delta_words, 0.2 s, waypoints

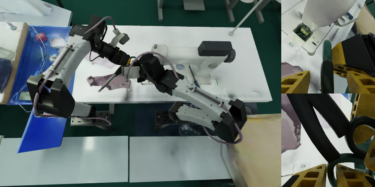R -5 650 355, -54 59 60, -2 -72 69, 10. L -40 615 369, 76 65 -1, 48 -58 -65, 44. Camera 840, 4 95 31, 100 -5 0

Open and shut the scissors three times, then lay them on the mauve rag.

R right 2 down 2 tipnear 1 cw 1 close 10 L left 13 up 10 away 2 ccw 1 open 1
